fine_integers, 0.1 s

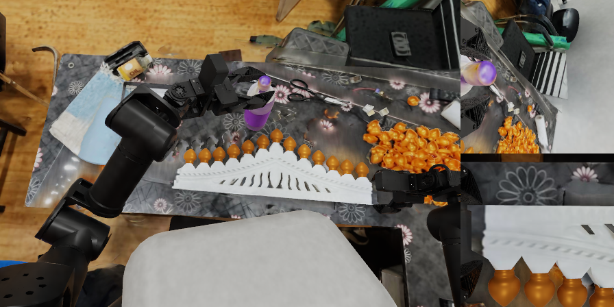R 301 -427 12, 0 17 -99, 100 2 0, 71. L 514 -46 248, 47 -81 -37, -87 -50 -1, 46. Camera 159 12 903, 24 2 -97, 10 -99 0
30119,-42662,1189,-21067,-21549,-1846,7095,51416,-4556,24781,19147,-11157,13122,4621

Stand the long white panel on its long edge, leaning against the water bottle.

30126,-42656,1200,-21054,-21543,-1853,2994,51250,-4319,24468,19246,-11157,12976,4808
